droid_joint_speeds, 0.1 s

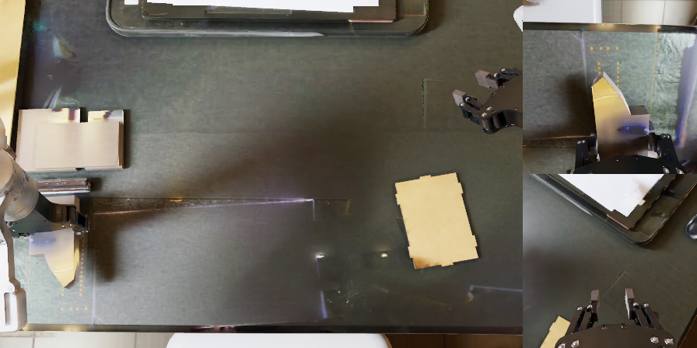R joints 96 80 -119 -112 78 23 7, 453 -229 143, 54 46 -70, 65 -76 -1, 32. L joints -96 65 125 -108 25 -39 -56, 298 301 42, -9 -1 -100, -9 100 0, 58. Camera 151 15 856, 27 2 -96, 1 -100 -2

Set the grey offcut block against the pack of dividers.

[0.00, 0.00, 0.00, 0.00, 0.00, 0.00, 0.00, 0.54, 0.00, 0.08, 0.01, 0.00, 0.22, -0.13, 0.10, 0.44]
